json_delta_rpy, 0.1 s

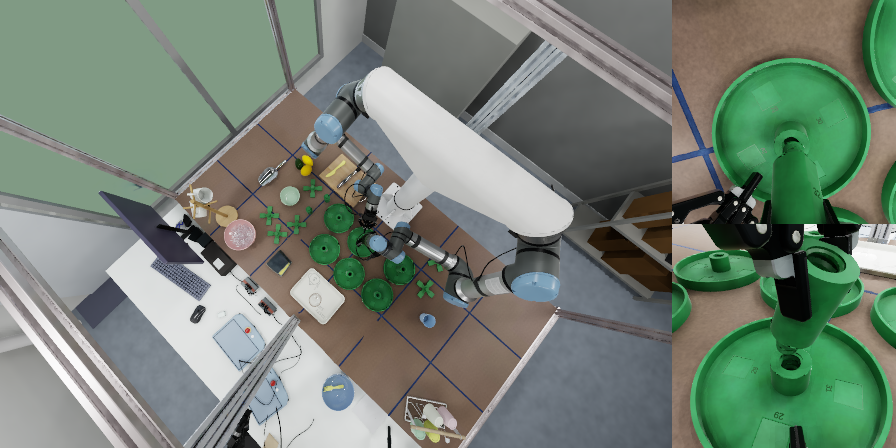R 264 -52 28, 65 36 -67, 49 -87 0, 0. L 324 -30 125, -6 -23 -97, 96 -27 0, 42. Camera 554 -51 1503, -13 -12 -98, -67 74 0

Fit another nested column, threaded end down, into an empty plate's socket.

{"right": {"position": {"x": -0.2, "y": 0.0, "z": -0.6}, "grip": 0.00}, "left": {"position": {"x": 0.0, "y": -0.6, "z": -3.2}, "grip": 0.01}}
